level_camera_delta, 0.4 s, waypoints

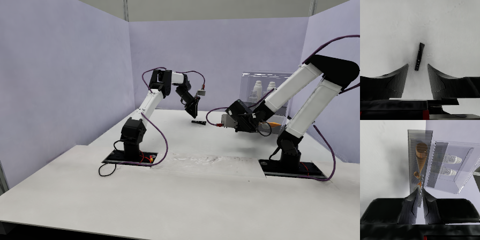R 346 299 853, 28 27 92, 6 -96 27, 8. L 99 346 1142, 68 70 -20, -24 -4 -97, 55. Camera 403, 0 32 95, 100 0 0

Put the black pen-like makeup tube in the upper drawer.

R501501500500501500492 L513525484495501494499
